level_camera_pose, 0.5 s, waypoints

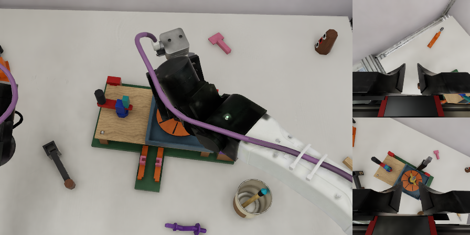R 27 643 378, -23 58 78, 93 -12 36, 49. L -357 629 267, -71 54 45, 53 -1 85, 36. Camera 863, 4 90 44, 100 -4 0
R507661344477558578593488536049 L411657317429554545553499585036

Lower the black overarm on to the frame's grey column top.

R463680328460540582589496546050 L411658317430555545554499584036
